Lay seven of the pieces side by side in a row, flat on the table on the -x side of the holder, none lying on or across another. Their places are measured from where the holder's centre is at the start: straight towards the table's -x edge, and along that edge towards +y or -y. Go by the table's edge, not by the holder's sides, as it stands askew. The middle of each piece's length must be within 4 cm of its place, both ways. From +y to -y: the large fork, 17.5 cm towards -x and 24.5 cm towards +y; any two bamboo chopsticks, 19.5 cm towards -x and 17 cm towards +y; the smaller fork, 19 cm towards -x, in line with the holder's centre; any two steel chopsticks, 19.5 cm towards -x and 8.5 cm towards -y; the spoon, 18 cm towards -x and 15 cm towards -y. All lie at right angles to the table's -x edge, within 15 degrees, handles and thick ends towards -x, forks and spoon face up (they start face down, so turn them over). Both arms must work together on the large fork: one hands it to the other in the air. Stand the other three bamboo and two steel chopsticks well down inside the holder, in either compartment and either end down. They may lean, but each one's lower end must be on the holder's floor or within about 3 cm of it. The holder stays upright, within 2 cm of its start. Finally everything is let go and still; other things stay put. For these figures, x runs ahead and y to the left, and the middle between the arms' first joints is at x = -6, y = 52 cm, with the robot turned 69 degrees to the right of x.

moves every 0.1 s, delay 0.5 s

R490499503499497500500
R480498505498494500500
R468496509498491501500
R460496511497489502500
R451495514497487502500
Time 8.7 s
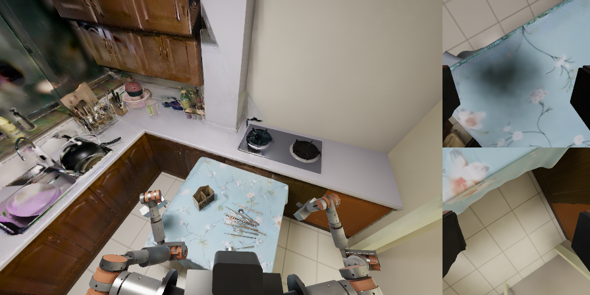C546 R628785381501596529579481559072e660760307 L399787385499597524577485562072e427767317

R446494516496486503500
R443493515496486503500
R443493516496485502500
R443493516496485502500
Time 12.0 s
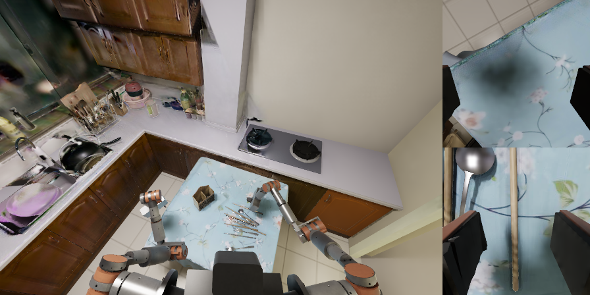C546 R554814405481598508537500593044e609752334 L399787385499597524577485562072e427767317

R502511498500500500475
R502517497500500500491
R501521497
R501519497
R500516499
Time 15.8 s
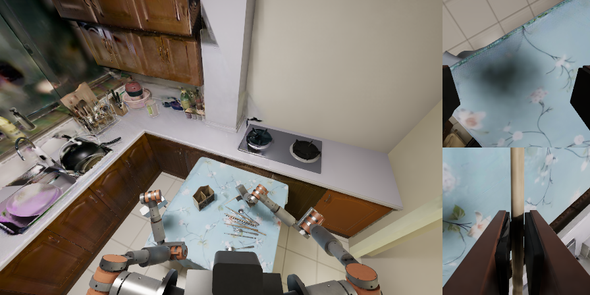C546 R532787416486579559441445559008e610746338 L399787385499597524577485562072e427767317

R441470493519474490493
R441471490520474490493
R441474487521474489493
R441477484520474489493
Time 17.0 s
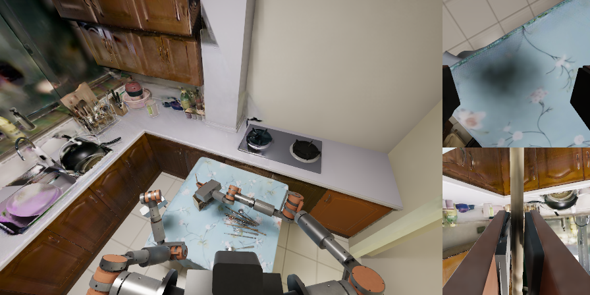C546 R459758415431537562432493427008e584722347 L399787385499597524577485562072e427767317

R501523497
R501518498
R501509499
R500503499
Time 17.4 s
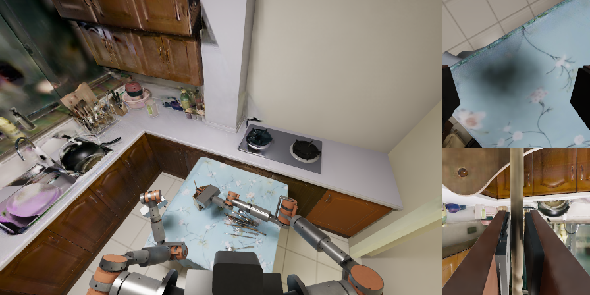C546 R459777415429537560435498424008e579727342 L399787385499597524577485562072e427767317

R500500500499500500514
R500500500500500500513
R500500500500500500505e501503498
hold
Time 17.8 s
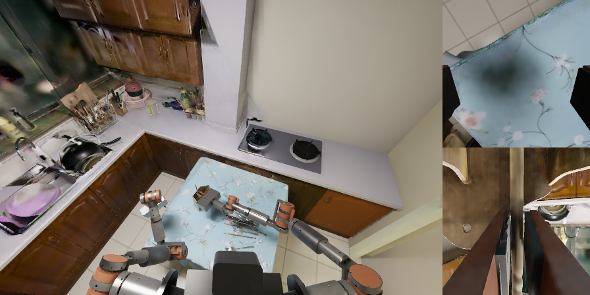C546 R459786414429537560435498424008e577731339 L399787385499597524577485562072e427767317

hold
hold
hold
hold
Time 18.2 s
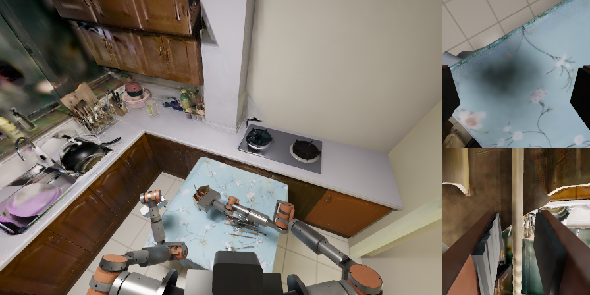C546 R459787413429537560435498424021e577731338 L399787385499597524577485562072e427767317

hold
hold
R508496494
R515492489
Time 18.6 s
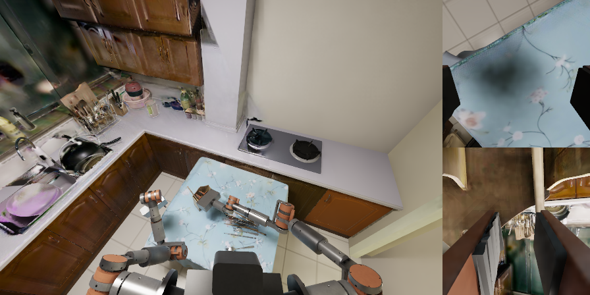C546 R459786413429537560435497424021e577731338 L399787385499597524577485562072e427767317

R526490483
R532486477
R542486481494506503500
R548487487487512505500
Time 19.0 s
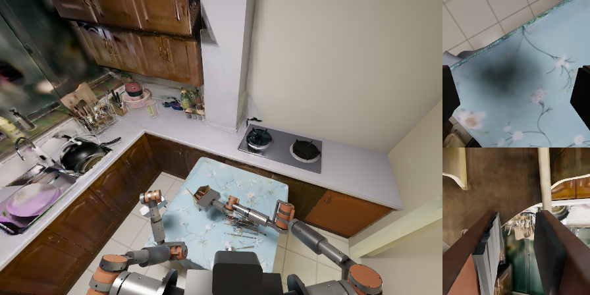C546 R459785413429537559435498424021e579732338 L399787385499597524577485562072e427767317

R539497504481517507500
R527504519477521509500
R522506523475522509521
R520506522475522510521
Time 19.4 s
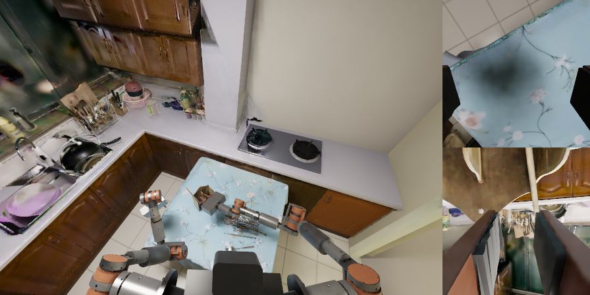C546 R470780404429538560434495425021e594742338 L399787385499597524577485562072e427767317

R520509519476523510506
R521511514477523510500
R520513510478524510500
R521515508479525510500
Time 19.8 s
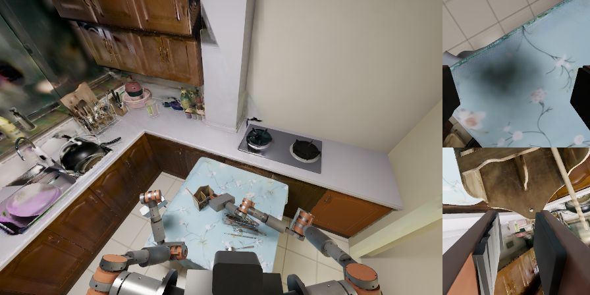C546 R485779407442548565419469451029e602749335 L399787385499597524577485562072e427767317

R520515506479525510500
R520516505479525509500
R519514502479526509500
R518512498480527509500e488494501
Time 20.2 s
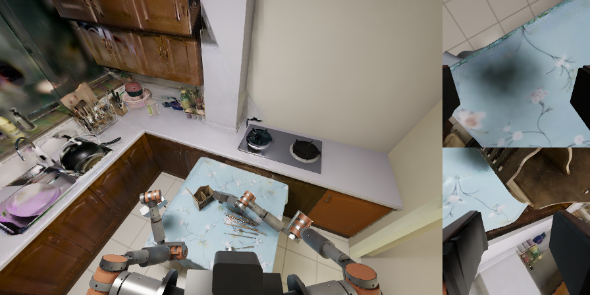C546 R495783414455563564417445496042e596750333 L399787385499597524577485562072e427767317

R517511495481527508500e489493502
R517511494482527507500
R516510492482527507500
R515511490481528507500
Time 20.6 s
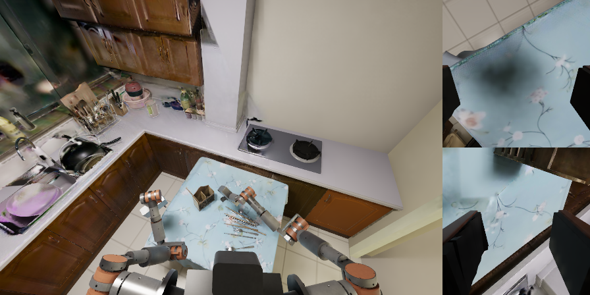C546 R504790417468576556434439545042e589750330 L399787385499597524577485562072e427767317

R514513487482528506500
R512514484482528505500e494491505
R511514483482528504500e495490507
R511513484484527502500
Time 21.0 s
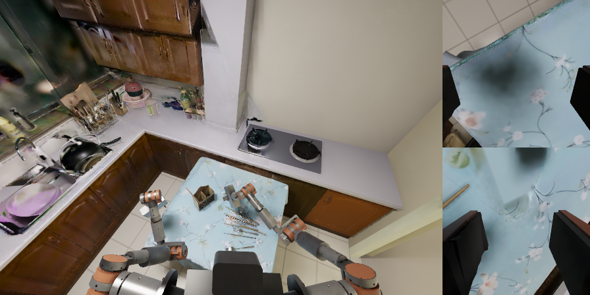C546 R512796413479588543469452582042e584748330 L399787385499597524577485562072e427767317

R509513484485525502500
R507513484486522502500
R505519489491515502500
R503525493494509501500e506500504
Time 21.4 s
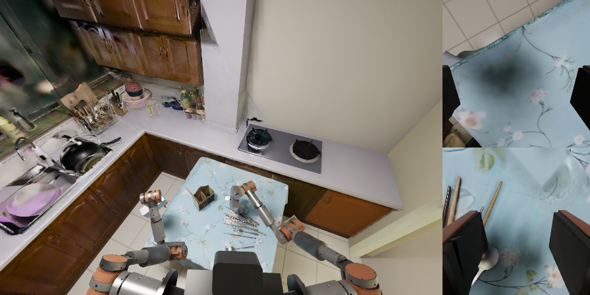C546 R518802407486596526512476596042e579745330 L399787385499597524577485562072e427767317

R502523496497504500500e507498506
R503518500
R500509500
R500502499
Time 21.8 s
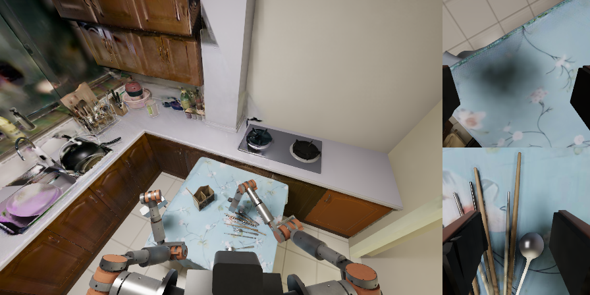C546 R522808401489599510546496589042e577742331 L399787385499597524577485562072e427767317

hold
hold
R499505500500500501484
R499509501500500501484
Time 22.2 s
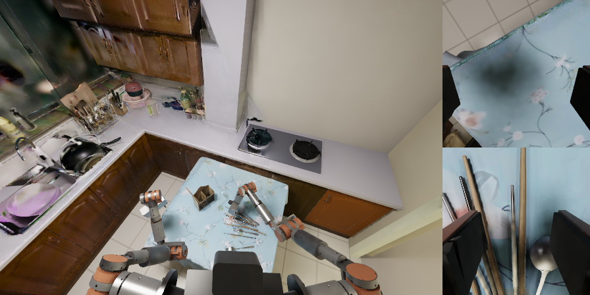C546 R523817399489599507551500586042e578742332 L399787385499597524577485562072e427767317

R500514500500500500494
R500517500
R500515499
R500512499e501494506
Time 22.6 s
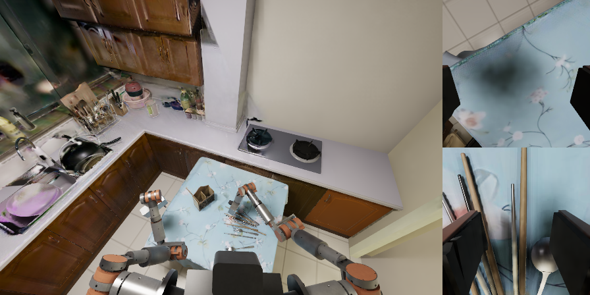C546 R523817399489599507551499586037e578742332 L399787385499597524577485562072e427767317

R500510500e501493506
R501508501
R500505500
R500504500
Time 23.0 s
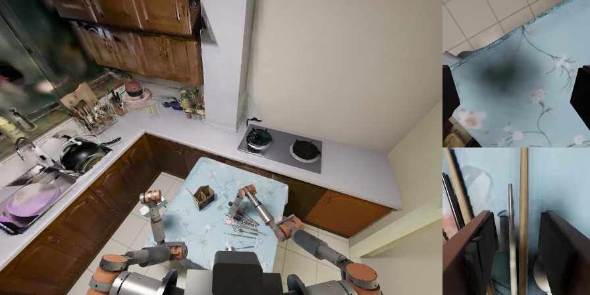C546 R523824399488599507551500586027e578742333 L399787385499597524577485562072e427767317

R500503500
R500502500
R500501500500500500481
R500501500500500500481e501496503
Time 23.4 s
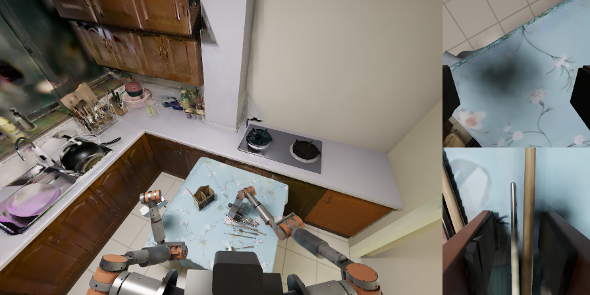C546 R522827399488599507551500586027e578740334 L399787385499597524577485562072e427767317

R500501500500500500495e500494504
R501498501
R500500500
R500500500
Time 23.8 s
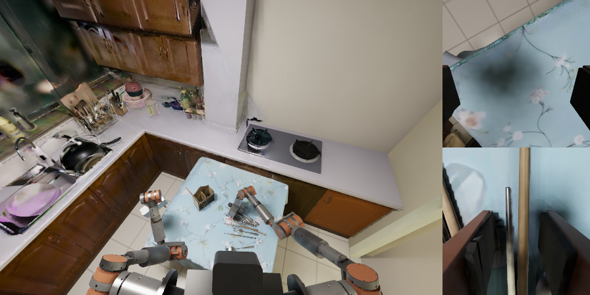C546 R522827400488599507551500586020e578740334 L399787385499597524577485562072e427767317

R500502501
hold
hold
hold
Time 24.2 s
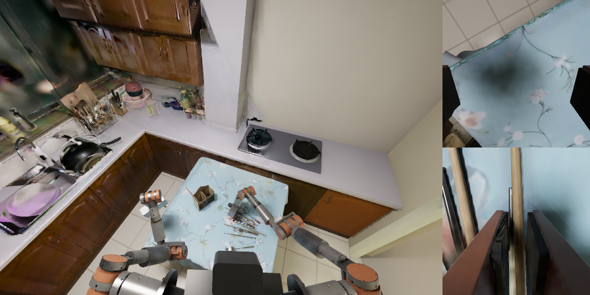C546 R522827400488599507551500586011e578740334 L399787385499597524577485562072e427767317

hold
hold
hold
hold
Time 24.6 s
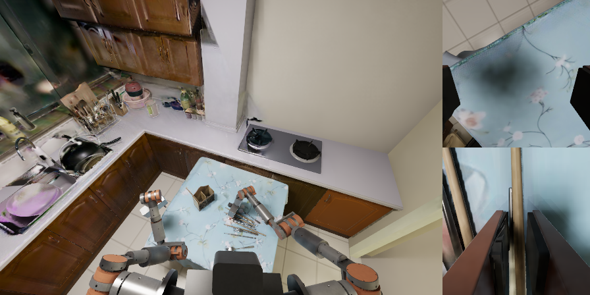C546 R522827400488599507551500586011e578740334 L399787385499597524577485562072e427767317

hold
R500491500
R500482500
R496472503502500502500
R492465506504501504500
R484458511507502509500
R478453516510503513500
R476449517512503516500e516513497
R474447516513504518500e517513496
R477446516514504519500
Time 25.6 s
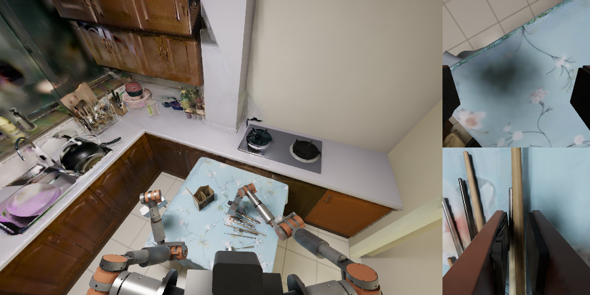C546 R521818401487599510551499586011e580742333 L399787385499597524577485562072e427767317

R477444514515504520500
R476445513515504520500
R474446512515504520500
R469452513514504520500
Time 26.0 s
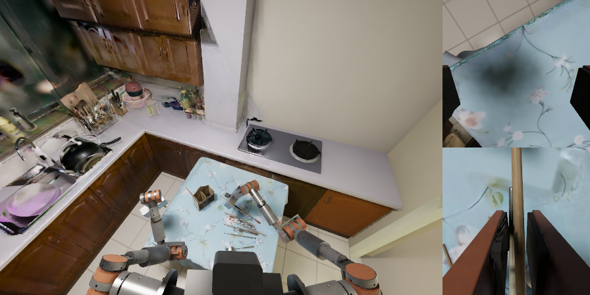C546 R512797408468591526556496583011e584747331 L399787385499597524577485562072e427767317

R464457514513504519500e494503492
R463462513513504518500e493500495
R464464512514504517500
R464468510513504518500
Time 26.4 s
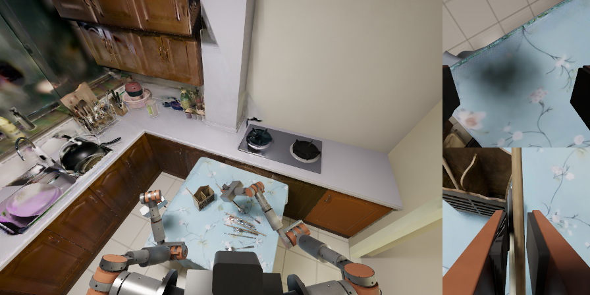C546 R501773415447570548562494578011e588753327 L399787385499597524577485562072e427767317

R465471509512503518500
R471494515511503516500e498489512
R476514521510503514500e507476531
R490535513506501506500
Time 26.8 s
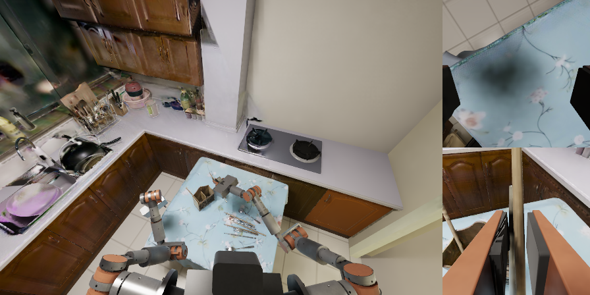C546 R487753422435539565569495572011e585754323 L399787385499597524577485562072e427767317

R499546502
R502546499
R502542498
R502533497
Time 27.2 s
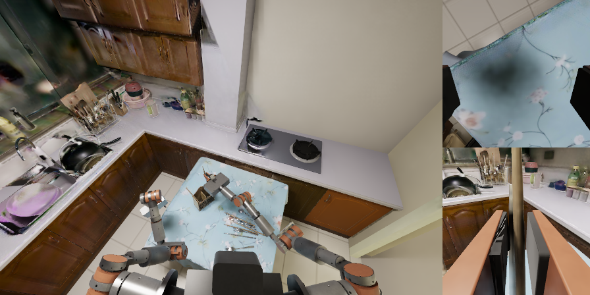C546 R473747428432509573573501568011e581752323 L399787385499597524577485562072e427767317

R501527497
R501521498
R500515499
R499507499
